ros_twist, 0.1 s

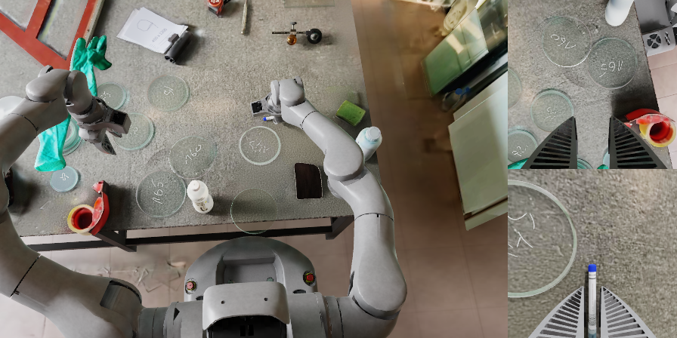R 679 -120 24, 25 3 -97, 96 15 25, 20. L 513 372 237, 0 0 -100, -97 25 0, 47. Camera 27 -13 1366, 32 -1 -95, -5 -100 0

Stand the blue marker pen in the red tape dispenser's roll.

right_twist: {linear: {x: 0.004, y: 0.006, z: -0.005}, angular: {x: 0.00, y: 0.00, z: 0.00}}
right_gripper: {position: 0.020}
left_twist: {linear: {x: 0.000, y: 0.000, z: 0.000}, angular: {x: 0.00, y: 0.00, z: 0.00}}
left_gripper: {position: 0.047}
